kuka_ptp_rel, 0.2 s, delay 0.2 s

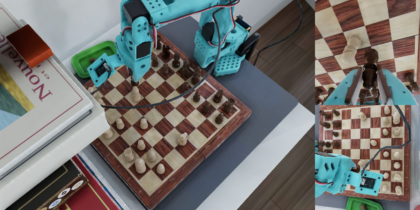R joints 15 -1 2 86 -88, 188 -62 89, 8 -2 -100, -27 -96 0, 11. Camera 357 203 573, -29 -33 -90, -74 67 0

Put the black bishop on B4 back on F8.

PTP_REL {A1 -7.95, A2 -10.75, A3 7.73, A4 1.50, A5 1.55}
GRIP(0.0)
